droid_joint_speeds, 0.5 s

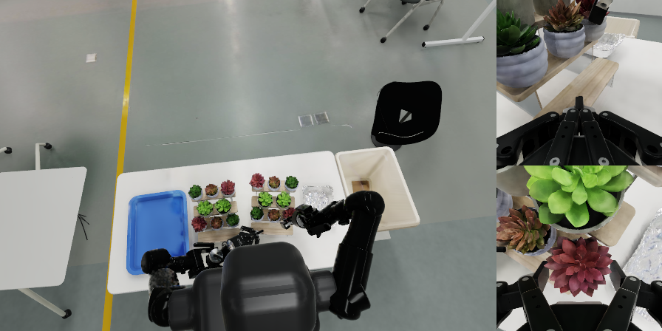R joints 91 -26 -52 105 -49 -8 -22, 318 -182 142, 30 18 -94, 49 -87 -1, 75. L joints -27 6 8 -70 -44 -16 -14, 268 -45 68, 44 -79 -41, -87 -49 0, 0. Camera 24 4 1356, 41 0 -91, -4 -100 -1

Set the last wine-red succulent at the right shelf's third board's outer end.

[-0.21, -0.33, -0.42, 0.35, -0.91, -0.76, -0.17, 0.00, -0.04, 0.30, 0.00, -0.53, 0.02, 0.18, -0.16, 1.00]
